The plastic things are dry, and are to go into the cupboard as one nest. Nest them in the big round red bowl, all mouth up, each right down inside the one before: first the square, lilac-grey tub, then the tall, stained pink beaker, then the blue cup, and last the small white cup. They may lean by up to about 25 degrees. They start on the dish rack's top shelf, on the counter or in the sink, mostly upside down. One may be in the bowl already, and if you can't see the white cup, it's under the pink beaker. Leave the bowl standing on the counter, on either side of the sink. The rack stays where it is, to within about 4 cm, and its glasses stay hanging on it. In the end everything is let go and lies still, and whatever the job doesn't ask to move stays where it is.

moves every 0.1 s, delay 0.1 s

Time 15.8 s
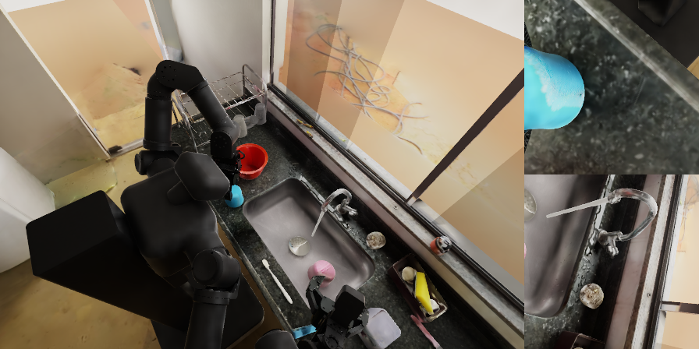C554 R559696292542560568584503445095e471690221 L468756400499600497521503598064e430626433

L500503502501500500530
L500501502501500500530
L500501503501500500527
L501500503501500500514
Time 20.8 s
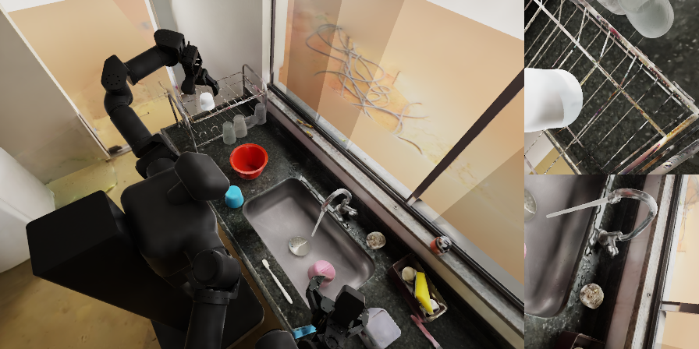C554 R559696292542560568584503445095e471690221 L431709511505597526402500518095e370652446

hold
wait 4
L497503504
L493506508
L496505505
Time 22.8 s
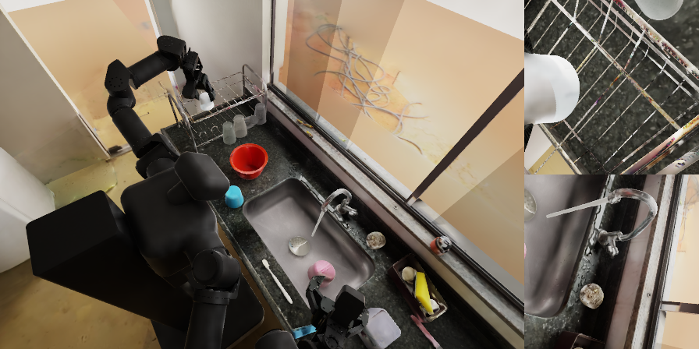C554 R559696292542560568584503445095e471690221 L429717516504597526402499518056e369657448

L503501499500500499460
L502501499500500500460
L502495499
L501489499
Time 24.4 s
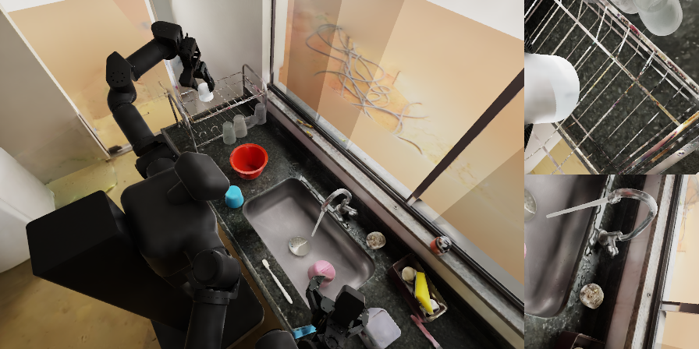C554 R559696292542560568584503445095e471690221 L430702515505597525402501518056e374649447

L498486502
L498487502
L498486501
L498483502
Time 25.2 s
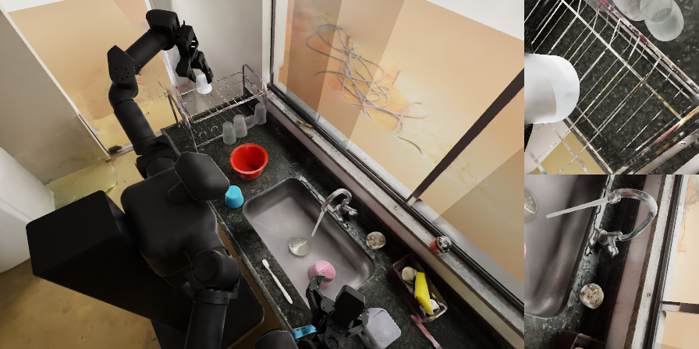C554 R559696292542560568584503445095e471690221 L430691515505597525402501518056e379643446

L498493501e506491496
L498498501
hold
hold
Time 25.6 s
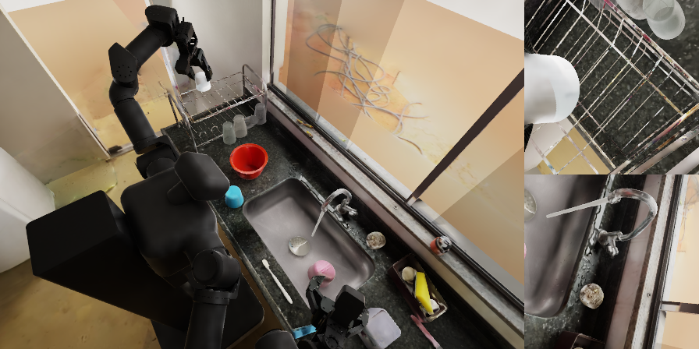C554 R559696292542560568584503445095e471690221 L429688516504597525402499518056e382640445

hold
L505499500501501500490e502499500
L519498497502504502490e510494500
L541498492505508505490e521487499
L563502486507512507490e533483499
L584510476507518508490e545482499
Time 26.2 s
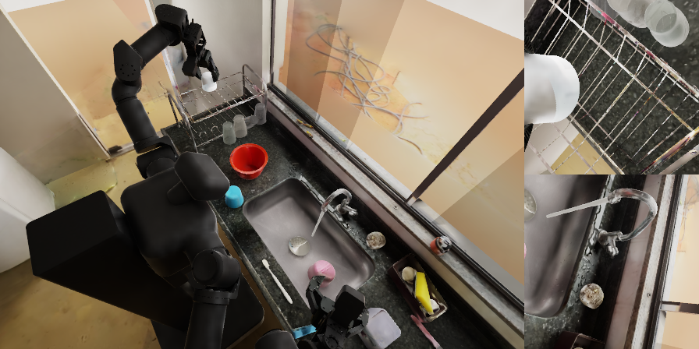C554 R559696292542560568584503445095e471690221 L441688514502595530403494524056e388637445

L600524464508523510490e556485499
L612540447507528510490e565491499
L619558425504534509490e571499498
L616574403501538507490e575508497
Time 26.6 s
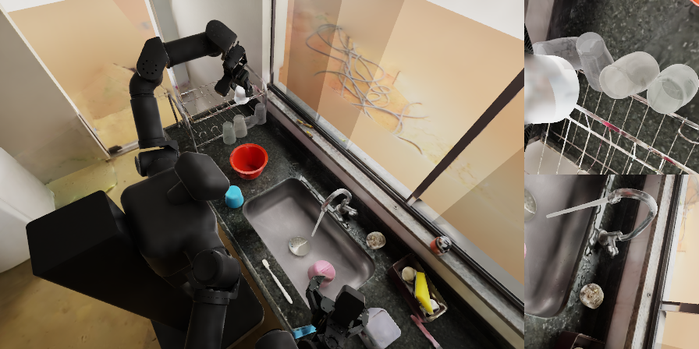C554 R559696292542560568584503445095e471690221 L483699498504591541418479554056e409632444

L565550433498524504490e545508498
L555554420496525504490e543513497
L569568387494533501490e556521493
L544554406493525503490e541516494
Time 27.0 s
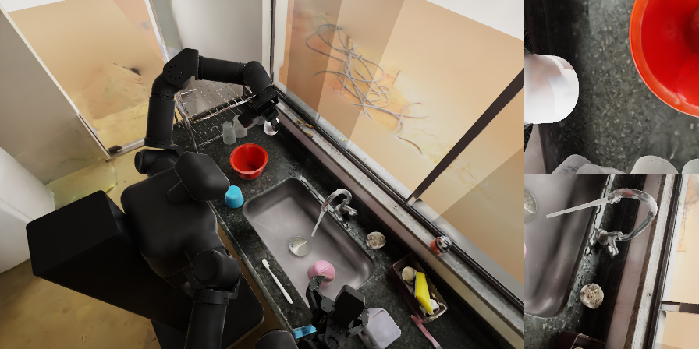C554 R559696292542560568584503445095e471690221 L516722465516592535449477583056e431636443

L527548408491523502490e535519494
L530551383488528499490e540525492
L517554363485530501490e542528489
L505535394487522500490e530523492
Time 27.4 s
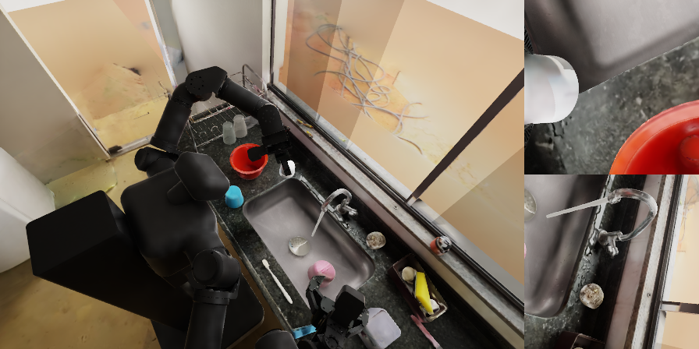C554 R559696292542560568584503445095e471690221 L531744420525596513485491598056e448644440

L500518436492513499490e517514495
L499507474497505500490e506506498
L500501493
hold
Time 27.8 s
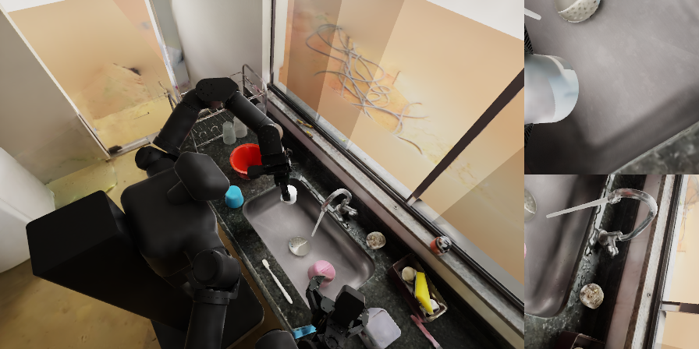C554 R559696292542560568584503445095e471690221 L531751398526597500501500600056e455650438

hold
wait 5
L500506501
L500512501
L498516500
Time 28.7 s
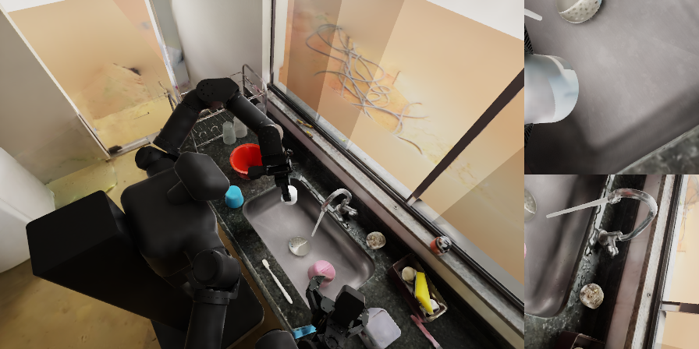C554 R559696292542560568584503445095e471690221 L532752397526596500501500600056e456651438

L497517499
L498517499e502516507
L498517499e502518508
L498516499
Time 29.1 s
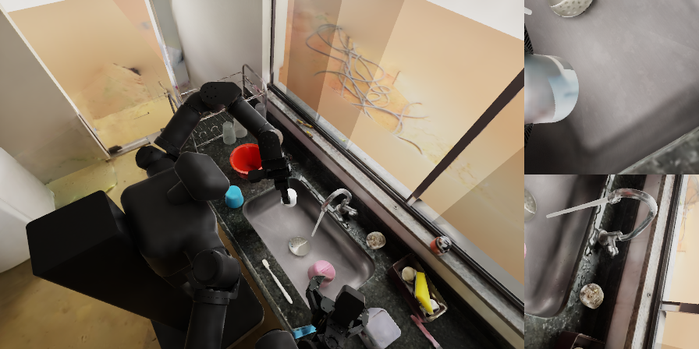C554 R559696292542560568584503445095e471690221 L531758398526597500501500600056e457655439

L500509499
L499510500
L499514500
L498517500
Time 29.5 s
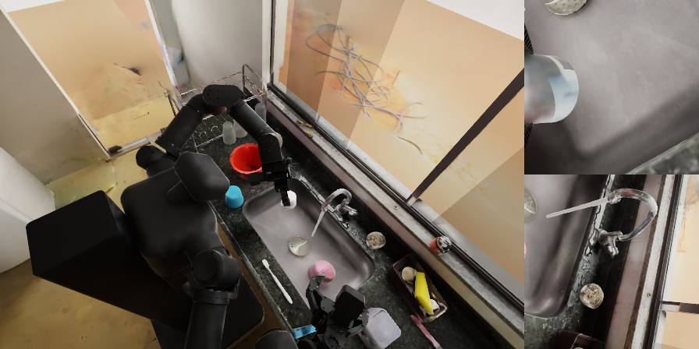C554 R559696292542560568584503445095e471690221 L532763398527596500500500600056e458659440

L498517498e502516505
L498516498e501517506
L499516499
L500515500
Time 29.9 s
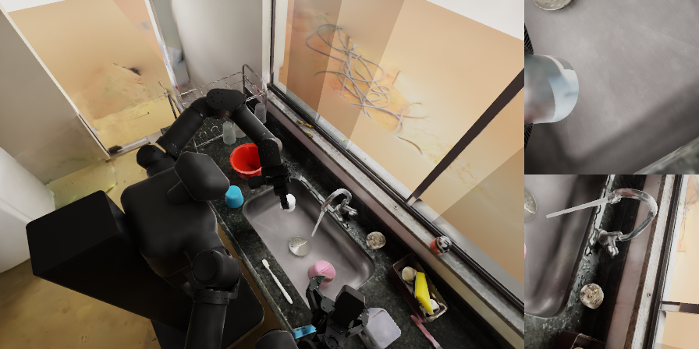C554 R559696292542560568584503445095e471690221 L531769397526597500501500600056e459664441

L499510500
L499511500
L500513500
L499516499e500516504
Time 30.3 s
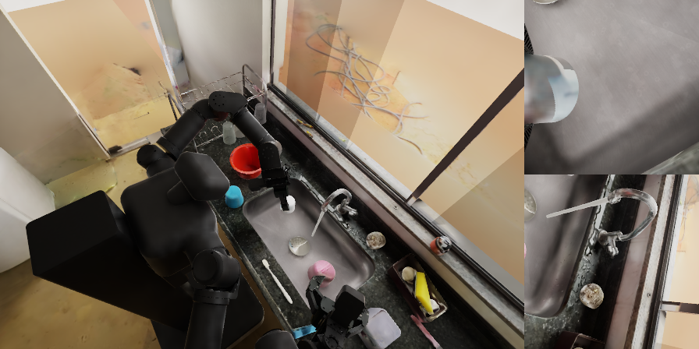C554 R559696292542560568584503445095e471690221 L532773398526596501501499600056e460667442

L499516498e500517504
L499516499
L499515500
L499516500
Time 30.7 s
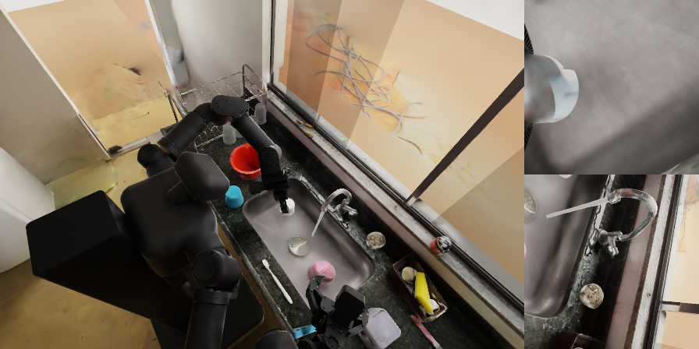C554 R559696292542560568584503445095e471690221 L532779398526597500501500600056e461672442

L499511499
L499511498
L500513498e499514503
L498517498e499517503
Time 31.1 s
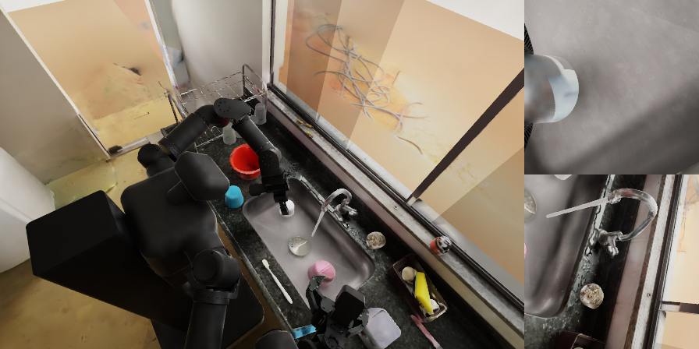C554 R559696292542560568584503445095e471690221 L532784398526596500501499600056e461676442

L498516499
L500513500
L500513500
L499514499
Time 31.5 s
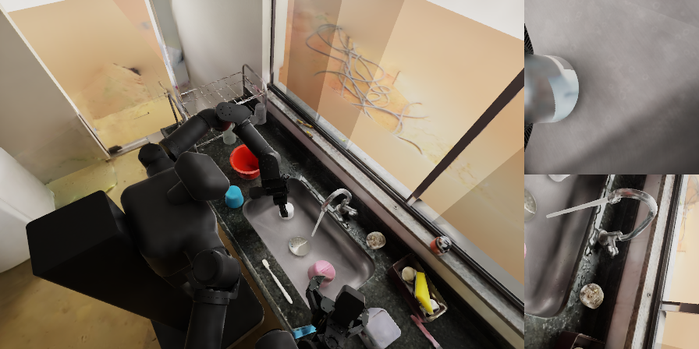C554 R559696292542560568584503445095e471690221 L532790398526597500501499600056e462681442

L498511498
L499507498e498510502
L498505498499501500539e497509503
L496505499499500501539
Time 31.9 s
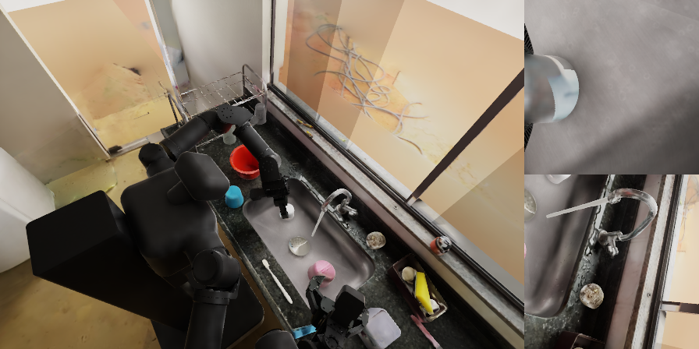C554 R559696292542560568584503445095e471690221 L532792398527596500501500600057e462683442

L496504499499500501534
L499501500500500500517
L499501500500500500505
hold
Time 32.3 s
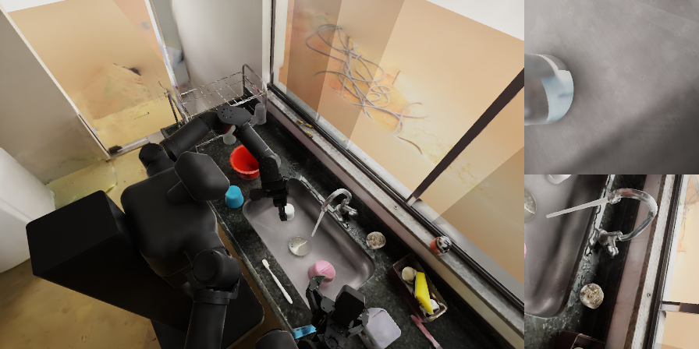C554 R559696292542560568584503445095e471690221 L532793397526596500501500600094e462684442

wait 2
L499495499
L500488500
L502489501
L503487502
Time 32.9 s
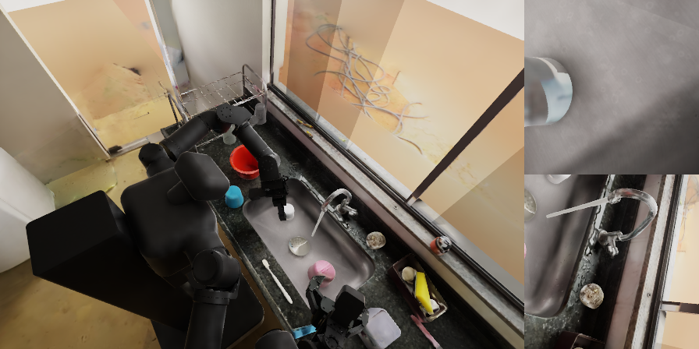C554 R559696292542560568584503445095e471690221 L531791397526597499501501600095e461683443

L500486501
L502483501
L502483501
L502486501e496498504
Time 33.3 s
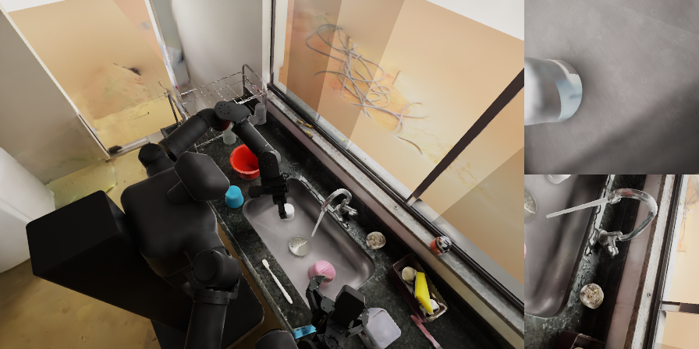C554 R559696292542560568584503445095e471690221 L531786397526597499501501600095e460681444

L502485501e496499504
L501485500
L501484500
L502483501
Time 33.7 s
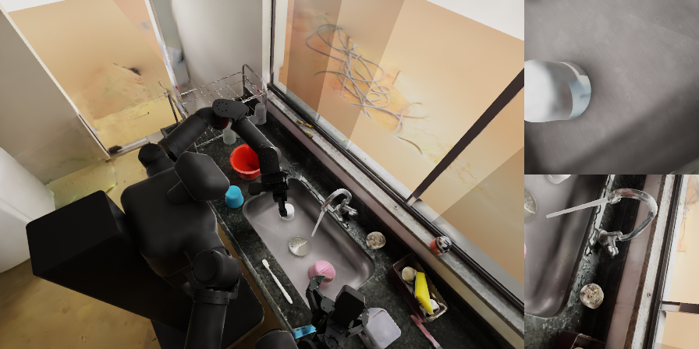C554 R559696292542560568584503445095e471690221 L531781397526597499501501600095e459679445

L502483501
L502489502
L502495502
L501498501
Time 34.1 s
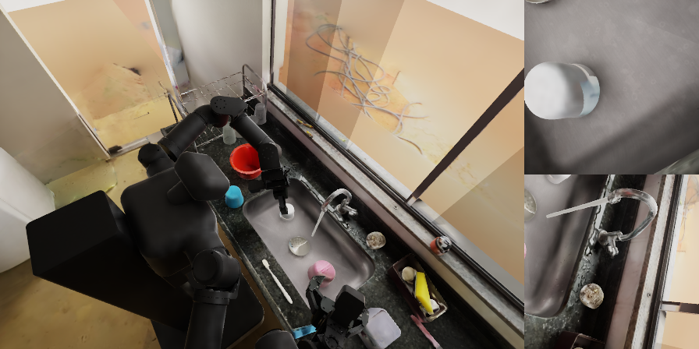C554 R559696292542560568584503445095e471690221 L531776397526597499501501600095e458677445

L501498501
L501498501
L501498501
hold
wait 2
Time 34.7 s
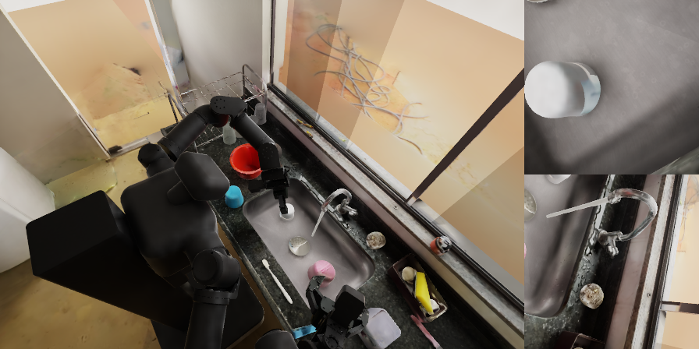C554 R559696292542560568584503445095e472690221 L531776397526596500501500600095e458676445

hold
R504501500e502497500
R516506499499502501500e507490499
R532514498498505504500e514479498
R544525497497507506500e522471499
R553540493495510508500e528469501
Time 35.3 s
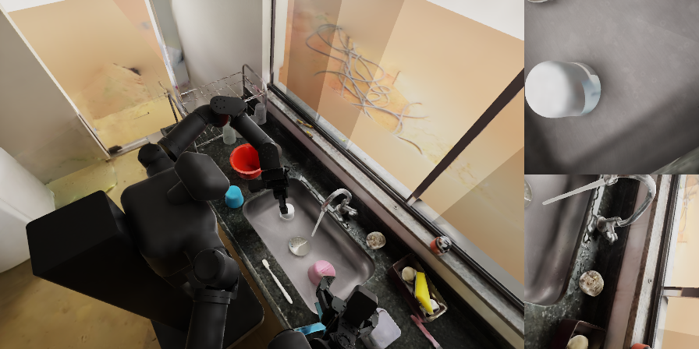C554 R569699291545562565581503441095e475685221 L531776397526596500501500600095e458676445

R556554488494512509500e533470504
R556567482493514510500e536474507
R549577474491516511500e537479509
R539580469490516511500e536486511
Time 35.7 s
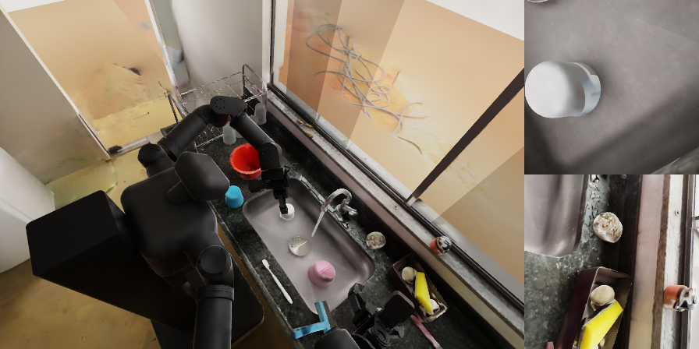C554 R593720285550571550567505426095e488674222 L531776397526596500501500600095e458676445

R527575467490514509500e530492510
R516562470491511507500e523496508
R507540479494507505500e514498505
R501517491497503502500e506499502
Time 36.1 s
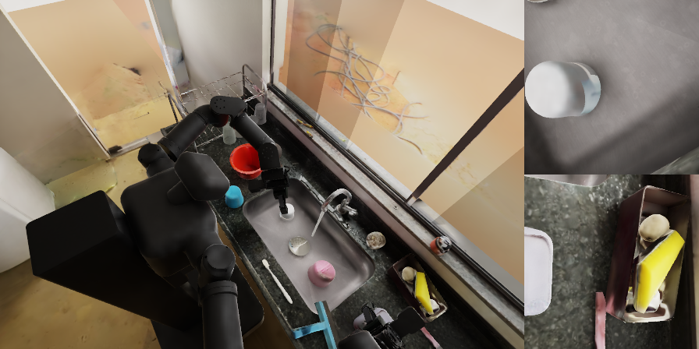C554 R604745273550581531551501414095e498671226 L531776397526596500501500600095e458676445

R500504498
hold
hold
hold
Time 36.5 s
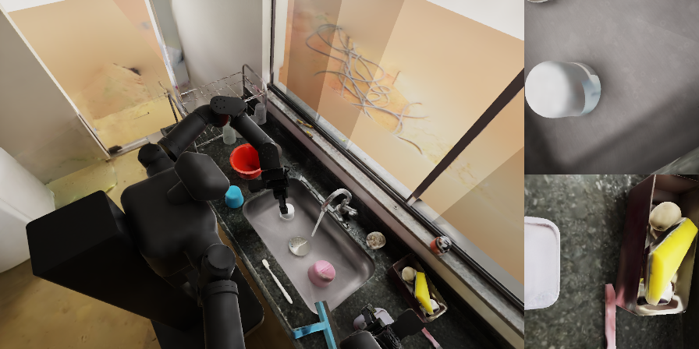C554 R605748271550582528550500413095e500671226 L531776397526596500501500600095e458676445

R501505501 L500500500500500500460
R502509501499500499500 L500500500500500500460
R501514500 L500500500500500500460
R499516500 L500500500500500500460
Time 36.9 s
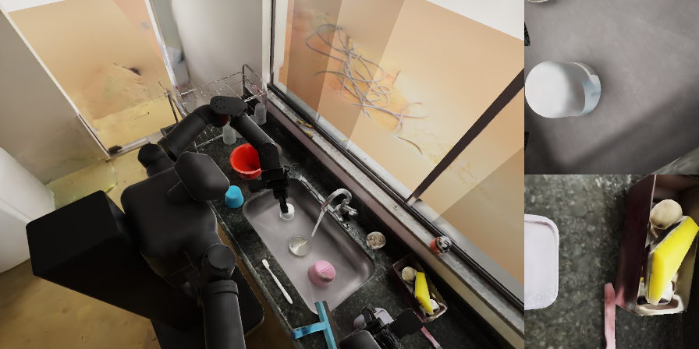C554 R605750272551581528550499413095e500671226 L531776397526596500501500600066e458676445

R499517500 L500500500500500500460
R499515500 L500500500500500500460
R499515500 L500500500500500500465
R500514499 L500500500500500500479
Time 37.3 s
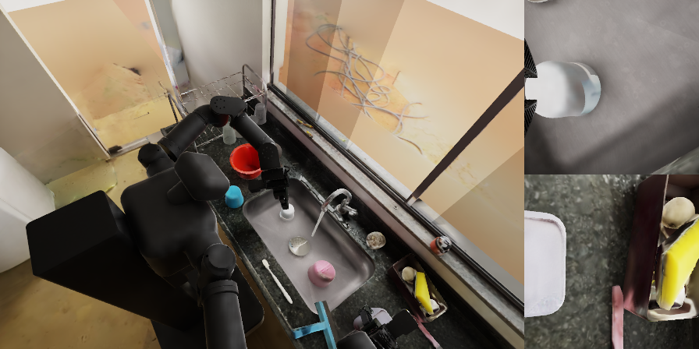C554 R605756272551581528550499413095e501672227 L531776397526596500501500600014e458676445

R499510499 L500500500500500500493
R500506498
R500505499
R500505499
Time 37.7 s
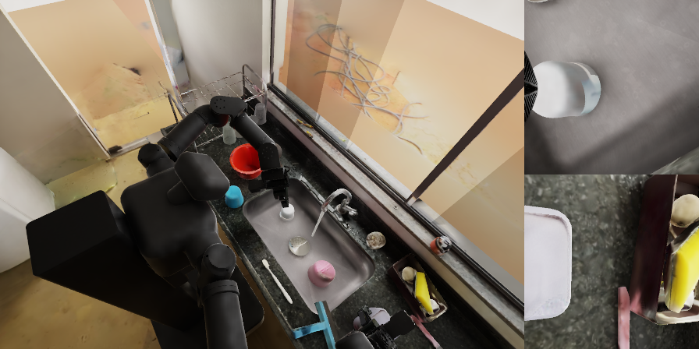C554 R605759272551581528550499413095e501672227 L531776397526596500501500600000e458676445

R500504499 Le498505502
R500502499500500500460 Le498505502
R500501499500500500460
R499502498500500500460
